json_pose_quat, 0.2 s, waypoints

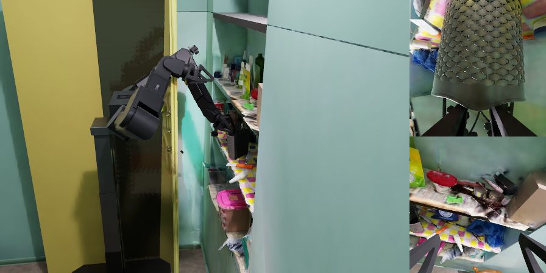R 345 -303 459, 93 0 -37, 10 -96 27, 99. L 524 18 128, 59 -69 -42, 74 67 -5, 26. Camera 128 -1757 758, 13 93 -34, 99 -14 0
{"right": {"position": [0.345, -0.303, 0.459], "rotation": [0.082, 0.819, 0.120, 0.555], "gripper": 0.099}, "left": {"position": [0.524, 0.018, 0.128], "rotation": [0.483, 0.330, 0.774, -0.241], "gripper": 0.026}}

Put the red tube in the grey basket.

{"left": {"position": [0.506, 0.045, 0.168], "rotation": [0.443, 0.302, 0.809, -0.239]}}
